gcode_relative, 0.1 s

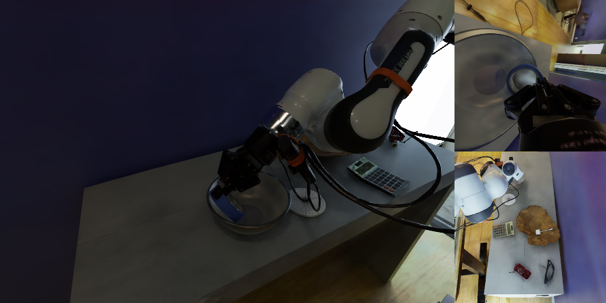R 459 599 105, 3 78 -62, 2 62 78, 11. Camera 138 763 436, 74 -43 -53, -51 -86 -2

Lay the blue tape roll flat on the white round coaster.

G91 G1 X-0.8 Y-4.3 Z15.8 A-2.8 B-1.1 C2.8 S0.0
